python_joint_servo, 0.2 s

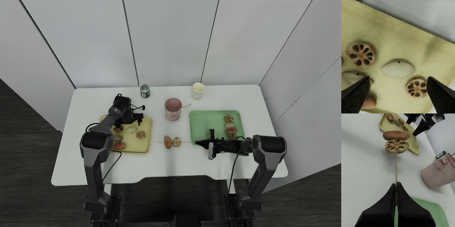R joints -5 115 -32 -81 -64 -27, 294 -135 66, 31 86 -40, 81 -2 59, 1. L joints -12 120 -89 1 64 -28, 401 224 58, -1 0 -100, 28 -96 -1, 86. Camera -96 30 1034, 50 -2 -86, -2 -100 2
right.servo_j([-0.094, 1.999, -0.562, -1.416, -1.114, -0.467])
right.gripper.move(0.001)
left.servo_j([-0.211, 2.101, -1.556, 0.018, 1.112, -0.491])
left.gripper.move(0.086)

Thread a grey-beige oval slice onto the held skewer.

right.gripper.move(0.000)
left.servo_j([-0.212, 2.121, -1.527, 0.018, 1.063, -0.499])
left.gripper.move(0.083)
